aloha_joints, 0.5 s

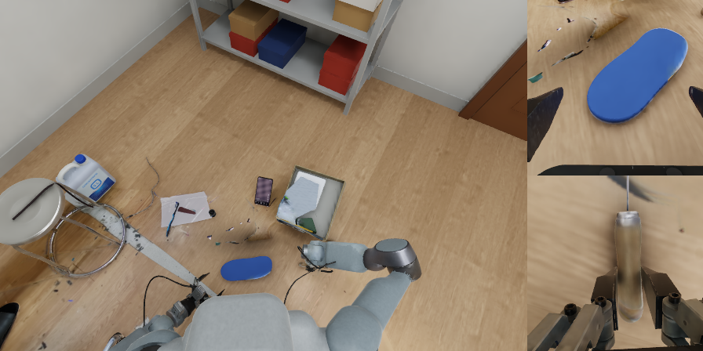R joints -7 46 -88 85 -143 37 12, 304 -253 15, 0 1 -100, -98 18 1, 21. L joints 91 -34 6 -91 -24 -27 6, 244 180 125, 60 -64 -47, -73 -68 0, 100. Camera 74 -41 1481, 45 -1 -89, -6 -100 -2
[1.593, -0.595, 0.113, -1.586, -0.418, -0.464, 0.108, 0.99, -0.128, 0.800, -1.536, 1.483, -2.498, 0.646, 0.211, 0.21]

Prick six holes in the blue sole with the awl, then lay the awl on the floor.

[1.593, -0.595, 0.113, -1.586, -0.418, -0.464, 0.108, 1.00, -0.127, 0.804, -1.537, 1.483, -2.499, 0.635, 0.206, 0.00]
